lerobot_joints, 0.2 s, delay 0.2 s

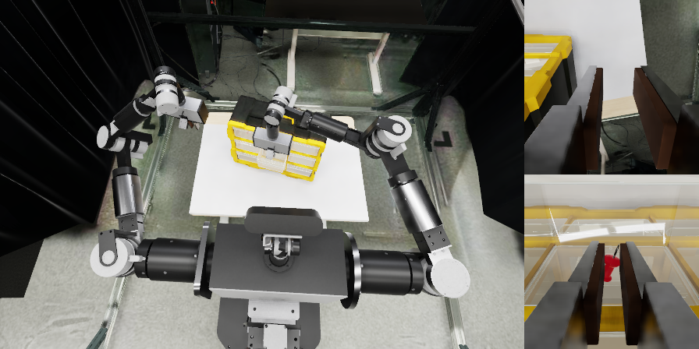R joints 13 111 2 -49 92 95 -97, 472 24 205, 15 -3 -99, 23 97 1, 8. L joints -12 74 -36 -90 -94 124 117, 489 321 352, 17 -4 -99, 22 97 0, 16. Camera -146 35 1209, 46 2 -89, 6 -100 0
{"right_j1.pos": 13.0, "right_j2.pos": 110.9, "right_j3.pos": 2.5, "right_j4.pos": -49.3, "right_j5.pos": 91.8, "right_j6.pos": 94.8, "right_j7.pos": -96.5, "right_grip.pos": 10, "left_j1.pos": -11.8, "left_j2.pos": 73.8, "left_j3.pos": -36.0, "left_j4.pos": -90.3, "left_j5.pos": -93.7, "left_j6.pos": 124.3, "left_j7.pos": 116.6, "left_grip.pos": 21}

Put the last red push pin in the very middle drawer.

{"right_j1.pos": 7.8, "right_j2.pos": 110.7, "right_j3.pos": 2.1, "right_j4.pos": -51.2, "right_j5.pos": 87.4, "right_j6.pos": 93.0, "right_j7.pos": -94.9, "right_grip.pos": 5, "left_j1.pos": -11.8, "left_j2.pos": 73.8, "left_j3.pos": -36.0, "left_j4.pos": -90.3, "left_j5.pos": -93.7, "left_j6.pos": 124.3, "left_j7.pos": 116.6, "left_grip.pos": 20}
